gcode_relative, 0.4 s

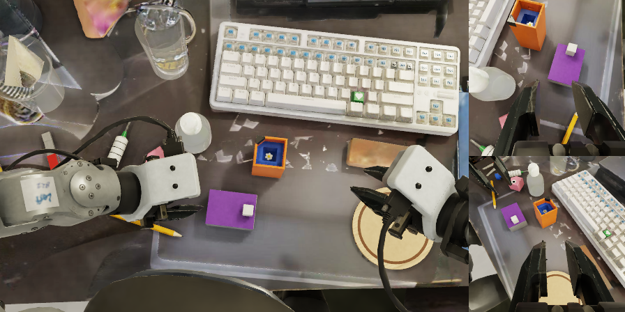R 225 -137 144, 35 69 -63, 89 -45 -1, 21. L 196 66 78, 21 -64 -74, -95 -31 -1, 35. Camera 100 0 729, 23 3 -97, 14 -99 0

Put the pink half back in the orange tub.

T1 G91 G1 X0.0 Y0.0 Z0.0 A0.0 B0.0 C0.0 S20.5
T2 G91 G1 X6.0 Y40.9 Z-6.2 A-3.9 B-0.8 C10.4 S35.7
